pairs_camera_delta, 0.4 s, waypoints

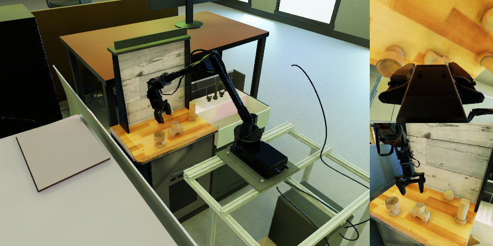R -86 -25 1233, 23 77 60, 44 -63 64, 55. Camera 766, 0 -83 -56

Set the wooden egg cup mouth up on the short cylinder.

position x=-31 y=+38 z=-34 rotation rx=-1.6 ry=+3.9 rz=+17.5 grip=+1
